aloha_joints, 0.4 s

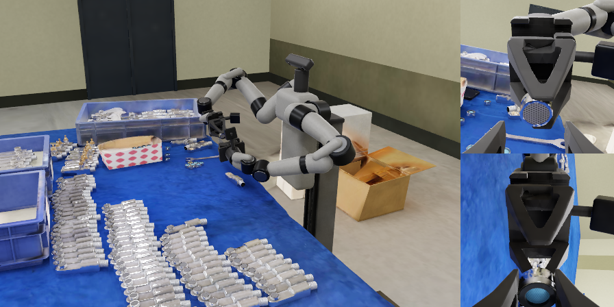R joints 41 127 66 -134 18 -44 1, 328 0 205, -1 97 -26, 17 26 95, 22. L joints -4 80 -27 -138 72 -18 -55, 333 39 195, 1 -97 26, -98 4 17, 37. Camera 910 1703 780, -32 -88 -34, -94 34 0
[-0.078, 1.403, -0.464, -2.414, 1.259, -0.318, -0.957, 0.41, 0.710, 2.210, 1.152, -2.344, 0.311, -0.761, 0.023, 0.25]

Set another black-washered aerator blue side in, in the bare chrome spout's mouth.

[-0.094, 1.356, -0.474, -2.426, 1.230, -0.275, -0.918, 0.41, 0.711, 2.210, 1.153, -2.344, 0.311, -0.761, 0.023, 0.12]
